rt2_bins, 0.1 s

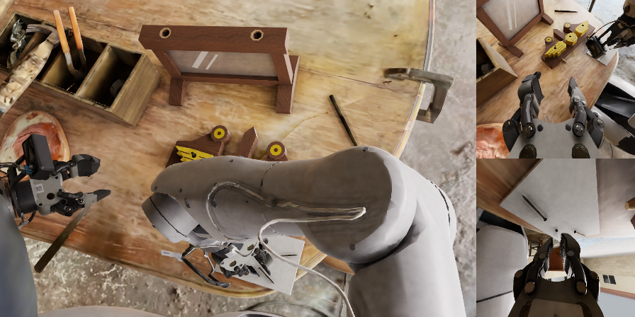R 220 9 30, -22 -34 -92, 84 -55 0, 14. L 296 316 133, 56 -67 -49, -77 -64 0, 49. Camera 179 -161 851, 26 30 -92, 27 -94 -23

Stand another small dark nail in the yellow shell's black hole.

0 129 129 125 128 128 128 226 128 128 128 128 128 128 149
